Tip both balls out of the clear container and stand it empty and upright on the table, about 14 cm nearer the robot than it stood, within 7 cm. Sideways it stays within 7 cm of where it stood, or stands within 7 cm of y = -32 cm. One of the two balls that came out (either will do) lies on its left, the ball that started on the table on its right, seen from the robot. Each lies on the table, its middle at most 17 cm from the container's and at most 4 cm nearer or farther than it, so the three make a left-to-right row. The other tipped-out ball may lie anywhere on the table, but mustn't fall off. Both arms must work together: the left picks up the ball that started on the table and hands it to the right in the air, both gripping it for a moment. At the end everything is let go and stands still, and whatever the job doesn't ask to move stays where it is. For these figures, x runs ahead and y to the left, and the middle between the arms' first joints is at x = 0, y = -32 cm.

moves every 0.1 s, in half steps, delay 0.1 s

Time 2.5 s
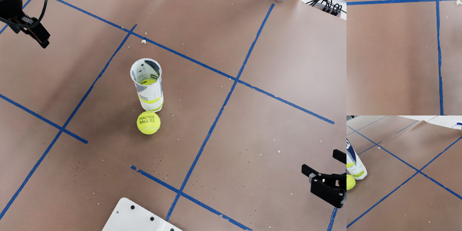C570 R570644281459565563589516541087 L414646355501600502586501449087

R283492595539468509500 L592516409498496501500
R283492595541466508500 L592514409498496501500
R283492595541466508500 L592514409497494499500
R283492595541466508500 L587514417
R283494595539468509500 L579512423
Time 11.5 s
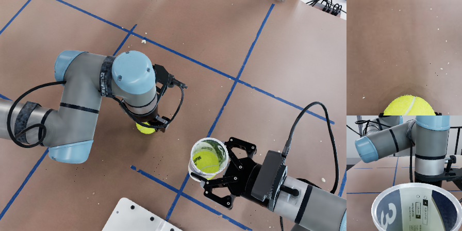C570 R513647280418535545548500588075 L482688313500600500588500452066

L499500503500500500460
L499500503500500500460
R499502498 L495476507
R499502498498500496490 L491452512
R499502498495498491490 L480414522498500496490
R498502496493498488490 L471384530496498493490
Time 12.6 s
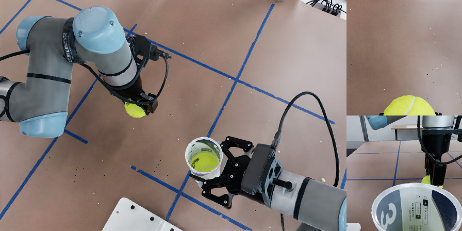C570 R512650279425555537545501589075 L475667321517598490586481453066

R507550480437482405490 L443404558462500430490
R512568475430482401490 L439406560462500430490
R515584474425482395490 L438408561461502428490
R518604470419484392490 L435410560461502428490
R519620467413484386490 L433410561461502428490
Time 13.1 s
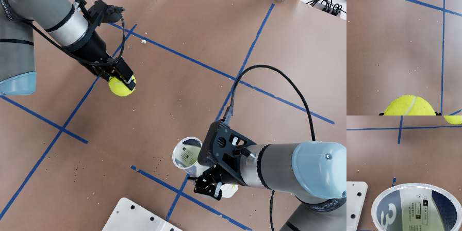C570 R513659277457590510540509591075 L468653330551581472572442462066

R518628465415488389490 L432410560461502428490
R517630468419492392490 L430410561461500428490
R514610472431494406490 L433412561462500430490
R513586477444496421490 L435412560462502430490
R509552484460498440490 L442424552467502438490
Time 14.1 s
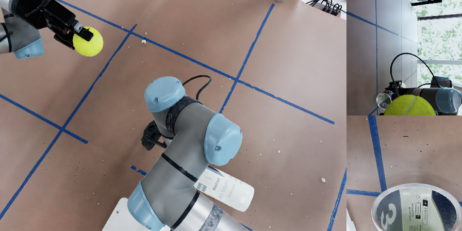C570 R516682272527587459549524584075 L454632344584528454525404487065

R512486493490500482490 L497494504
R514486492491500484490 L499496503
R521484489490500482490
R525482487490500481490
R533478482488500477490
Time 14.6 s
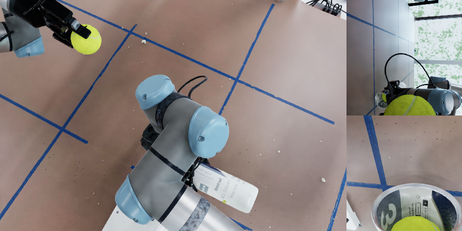C570 R519680271536582455551523582075 L453631345584526453523403487065

R540474478487500475490
R547472474486500474490
R551468472486500474490
R549470473489500479490
R547470474490500482490
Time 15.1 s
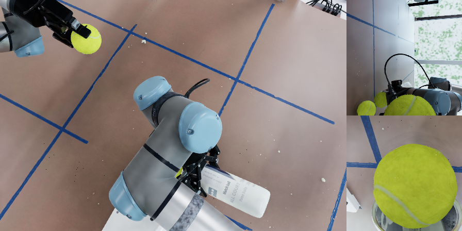C570 R525677267546573449555522581075 L453631345584526453523403487065

R540476478498500496490
R537480480505500509490
R532490483516500530490
R527496487526500547490
R517504493535500565490
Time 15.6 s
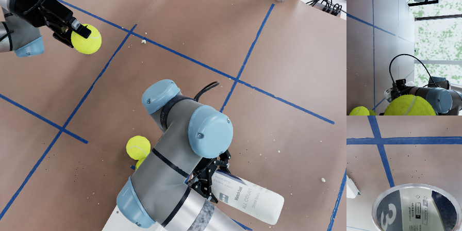C570 R531673263546573449554522581075 L454631345584526453523404487065

R510506497540500574490
R499474503547500582490
R490440507551500586490
R483408514561500592490
R476384518568502595490
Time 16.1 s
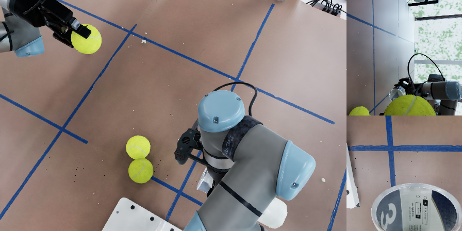C570 R532673263513594468546523586075 L454631345584526453523404487065

R472376520575506600490
R469374522577510604490
R468384520576512602490
R469394519572514600490
R468416520570516599490
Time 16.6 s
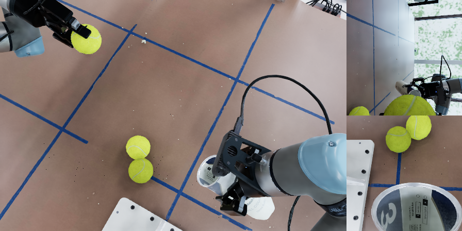C570 R527656267461592507540510591075 L453631345584526453523403487065

R466434521569518602490
R466462521566518601490
R463486520563518603490
R467500515554516591490
R473512513547514582490
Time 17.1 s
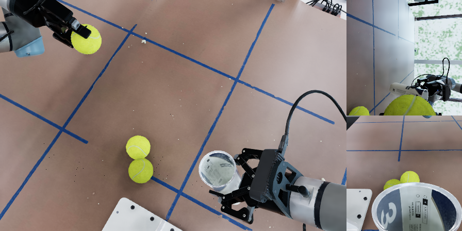C570 R522650271429561534544501590075 L453631345584526453523404487065

R481512508533512562490
R489508501523508542490
R496504500511504524490
R497502499507502512490
R500500500503500505490
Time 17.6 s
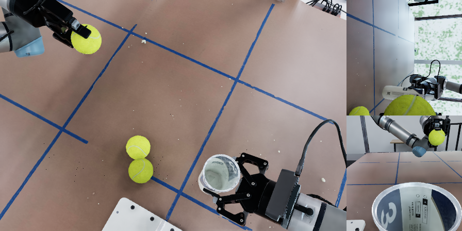C570 R520652272418536545548500588075 L453631345584526453523404487065

hold
hold
hold
hold
hold
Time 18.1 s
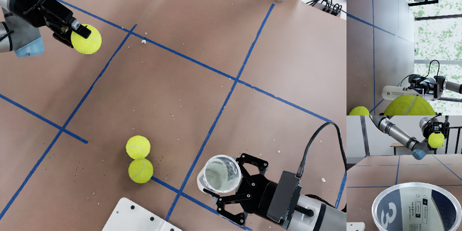C570 R519652272418534545548500588075 L453631345584526453523404487065

hold
R482502510
R466502516
R445504525
R430510531
R421512534
R415512537
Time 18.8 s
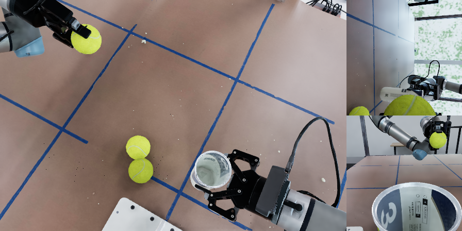C570 R514652274418534545548500588075 L453631345584526453523404487065

R414512538
R412512539501500502490
R424518532
R437522527
R459524517 L521502489
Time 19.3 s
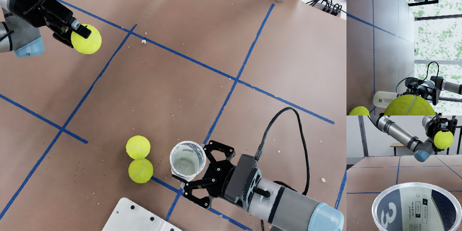C570 R501654281417534545548500588075 L453631345584526453523404487065

R473526510 L542504477
R487518505 L580504454
R492514502 L612506437
R496508500500500500514 L635506422
R497504499500500500512 L649508414
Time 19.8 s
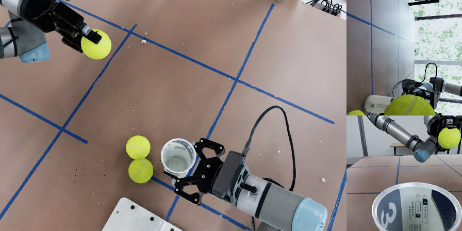C570 R498657282417534545548500588075 L463632340584526453523404487065

R520496487500500500512 L657508408
R541492475500500500512 L661508406
R576482456500500500510 L662508405
R606474440 L663508402
R627456458 L663508402
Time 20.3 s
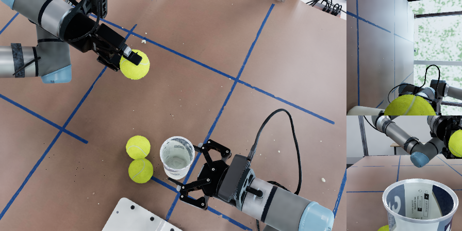C570 R502656279417534545548500588086 L484634328584527453523404487065

R639442479 L665506401
R627420538 L665506401
R614404588 L664506404
R598396622 L652506411
R586394642 L642502418
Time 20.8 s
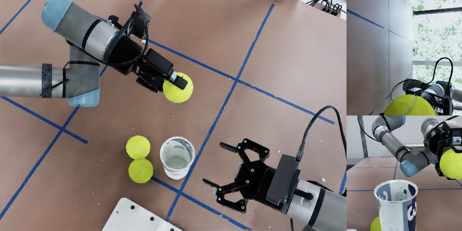C570 R520647280417534545548500588086 L509635313584526453523404487065

R570408628 L625498428
R556424611 L611494435
R539448577 L600490441
R524468548 L596486446
R514484526 L589484450
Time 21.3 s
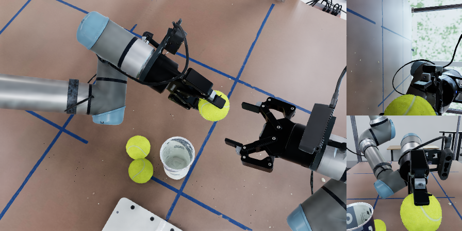C570 R530634298417534545548500588086 L527635303584526453523404487065

R508492514 L583484452
R504498507 L568484461
R502500504 L554486469
L536490478
L523492488
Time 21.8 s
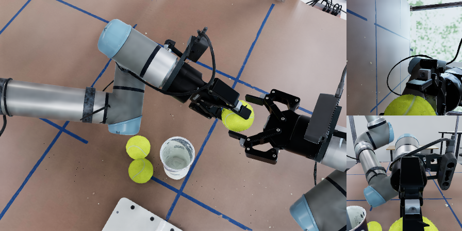C570 R532633300417534545548500588086 L539633296584526453523404487065

R499500498499500498460 L512496493
R499500498499500498460 L507496496
R499500498499500498460 L505498497
L503498496
R501500497500500500460
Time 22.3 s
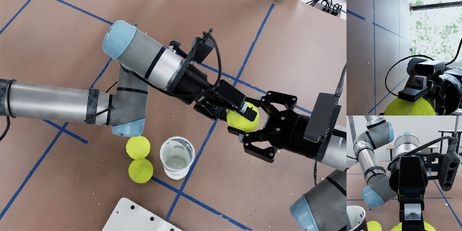C570 R532633300418535545548500588065 L541632296584526453523404487065

R499500498500500500460
R499500498500500500460
R500500500500500500460
hold
L500498500499500498522
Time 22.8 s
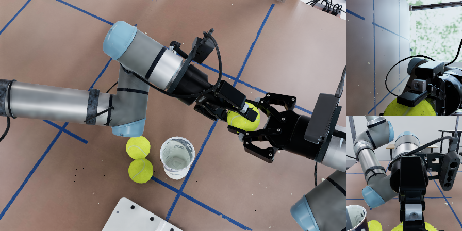C570 R532633300418535545548500588065 L541632296584526453523404487065

L500498500499500498522
L481492510499500498522
L460486522500500500522
R520502487 L428476539500500500521
R541502475 L403472560500500500507
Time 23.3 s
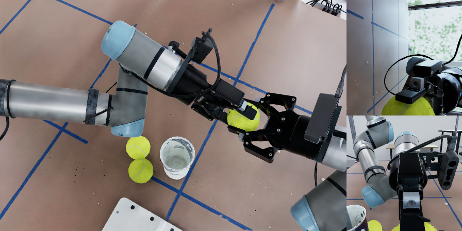C570 R532633300418535545548500588065 L539631296584526453523403488084

R538534448494500489490 L381466578
R531564426490500481490 L367460590
R500608404482500467490 L351454606
R474642389476500456490 L339450619
R457664378472500449490 L330446627
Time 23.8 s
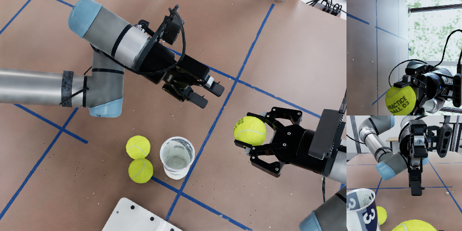C570 R535640292421542544548500588065 L522626307584526453522403488087

R446676372469500444490 L324446632
R445672377470500446490 L329446629
R449666384472500449490 L335448624
R458644407478498460490 L361456605
R468626429483498468490 L386464587
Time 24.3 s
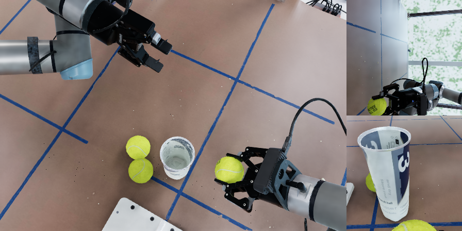C570 R528665275436568536549500587065 L497618325584525453522403488087

R479610452490498481490 L421476559
R488602470493500488490 L450486538
R493584483496500493490 L471494522
R496566493 L483498514
R498544496 L490500510
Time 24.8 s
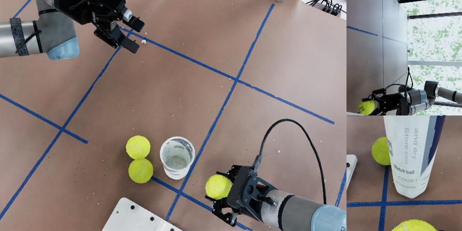C570 R525681267444577531548500588065 L486614333584525453522403488087

R497526499 L493500508
R497514499500500500522 L495500507
R498506501501500502522 L497500504
R511488494501500502522
R523470488501500502522
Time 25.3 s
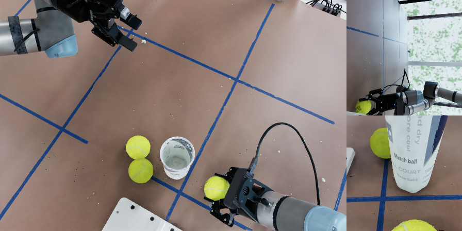C570 R525686267444577531548500588067 L485614335585526453522403488087

R539450479500500500518
R552432474
R564414467
R573400463
R584380454
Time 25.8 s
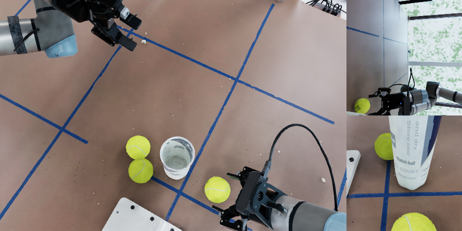C570 R530678264444577531548500588087 L485614335585526453523403488087

R595364448
R597360448
R597360448
R583380455
R569400463
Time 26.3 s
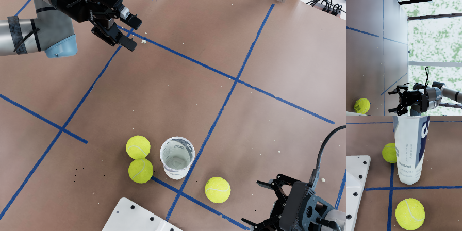C570 R545657256444577531548500588087 L485614334585526453523403488087

R546432475
R528458485
R516478491
R509488495
R506494499
